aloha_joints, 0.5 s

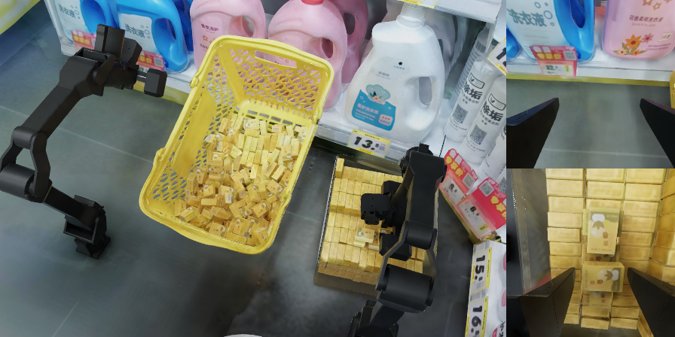R joints 3 82 68 -78 -7 -98, 223 -317 132, -4 12 -99, 98 19 -2, 55. L joints 1 70 73 -44 0 0, 352 357 277, 76 1 -65, 2 -100 0, 86. Camera -406 -253 1064, 58 24 -78, 38 -92 0
[0.020, 1.216, 1.275, -0.764, 0.003, 0.003, 1.00, 0.056, 1.425, 1.178, -1.364, -0.121, -1.712, 0.64]

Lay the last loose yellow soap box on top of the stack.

[0.020, 1.216, 1.275, -0.764, 0.003, 0.003, 1.00, 0.068, 1.408, 1.272, -1.445, -0.107, -1.662, 0.61]
